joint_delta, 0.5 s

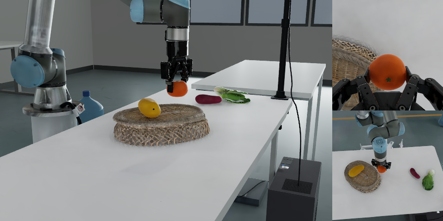R joints 133 -102 -109 -59 90 -147, 476 256 109, 0 0 -100, -17 99 0, 70. Camera 1489 -601 363, -76 61 -24, 62 78 0

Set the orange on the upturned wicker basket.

R381423610469500229460
